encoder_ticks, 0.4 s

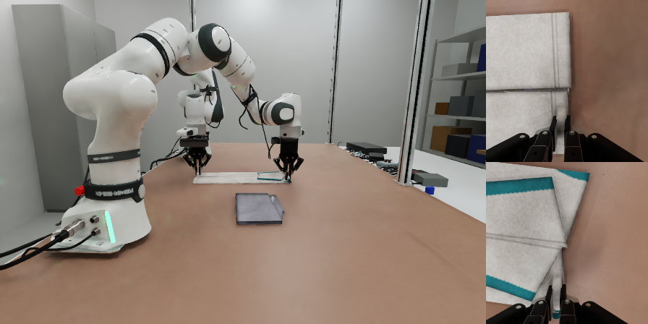R joints 61 51 -17 -83 18 131 -63, 484 2 23, 0 0 -100, 98 20 0, 12. L joints -82 18 1 -144 3 162 3, 74 76 21, 1 0 -100, -100 -7 -1, 12. Camera 331 -1159 340, -4 98 -21, 100 4 0
2742,2624,1852,1107,2247,3538,1329,12,1113,2248,2057,404,2078,3889,2079,12

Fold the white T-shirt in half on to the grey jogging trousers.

2741,2625,1851,1112,2247,3533,1328,0,1113,2240,2057,399,2078,3886,2079,0
